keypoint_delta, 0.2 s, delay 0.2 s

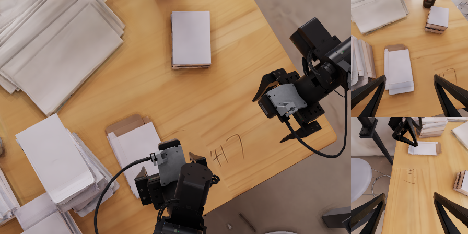R 196 1127 232, -57 73 -38, -53 4 85, 98. L -15 1161 140, -20 74 65, 96 0 30, 97. Camera 1264, 0 98 20, 100 0 0

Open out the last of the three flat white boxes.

R500500500503500496498500504 L493521457487503502487505475
